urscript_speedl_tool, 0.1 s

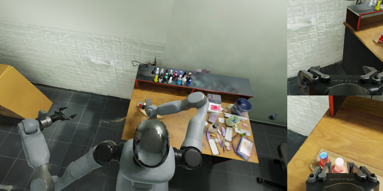R 42 1257 664, -15 78 61, 97 0 24, 36. L -517 1041 491, 45 59 67, 83 -1 -56, 102. Camera 1321, 2 85 52, 100 -2 0

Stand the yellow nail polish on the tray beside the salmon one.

speedl(in_tool([0.046, 0.002, -0.068, 0.02, -0.02, -0.01]), a=5) # right
rq_move(161) # right
speedl(in_tool([0.000, 0.000, 0.000, 0.00, 0.00, 0.00]), a=5) # left
rq_move(0) # left
